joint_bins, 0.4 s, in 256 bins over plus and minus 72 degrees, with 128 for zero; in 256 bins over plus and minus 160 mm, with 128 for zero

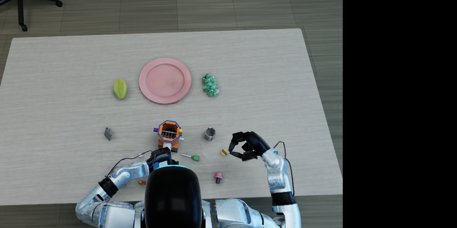R joints 10 -61 -28 -23 24 13 33, 203 -198 210, -21 94 -26, 98 21 0, 0, tips -50 80 116, -45 85 123, -62 41 42. L joints -24 43 -36 -22 94 -28 11, 208 32 98, 50 -8 -86, -20 -98 -3, 31, tips 7 68 132, 7 104 129, 45 43 58. Camera -10 0 1082, 38 0 -92, -4 -100 -1

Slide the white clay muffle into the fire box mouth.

128 128 128 128 128 128 128 0 128 128 128 128 128 128 128 128 128 125 127 128 131 128 127 129 0 128 128 128 128 128 128 128 128 128
